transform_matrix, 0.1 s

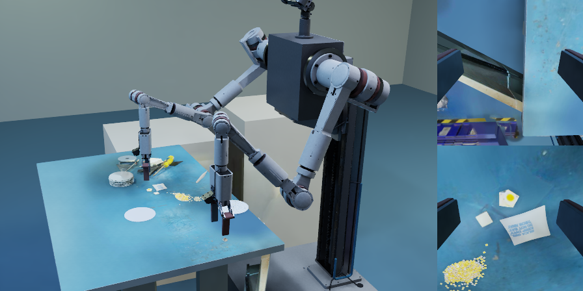R 566 -195 62, 0 1 -100, -27 -96 -1, 78. L 478 408 127, 2 0 -100, 3 -100 0, 78. Camera 945 1676 883, -32 -88 -34, -94 34 0
right matrix: 0.962 -0.273 0.004 0.566 -0.273 -0.962 0.013 -0.195 0.001 -0.014 -1.000 0.062; gripper: 0.078
left matrix: 0.999 0.028 0.015 0.478 0.028 -1.000 -0.004 0.408 0.015 0.005 -1.000 0.127; gripper: 0.078

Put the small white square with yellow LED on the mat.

right matrix: 0.962 -0.272 0.004 0.566 -0.272 -0.962 0.006 -0.197 0.002 -0.007 -1.000 0.061
left matrix: 1.000 0.028 0.015 0.478 0.028 -1.000 -0.006 0.408 0.015 0.006 -1.000 0.127
